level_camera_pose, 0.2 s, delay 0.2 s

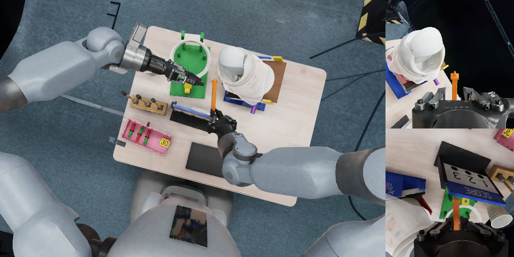R 70 899 102, -18 80 57, -98 -15 -9, 12. L 21 838 187, 88 40 -25, 19 -79 -58, 33. Camera 1138, 0 100 5, 100 0 0
R518725276482580557402485491012 L505710297588540475519421442033

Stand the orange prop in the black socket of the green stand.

R517725276482580558402484491000 L507710296588540474519420443034
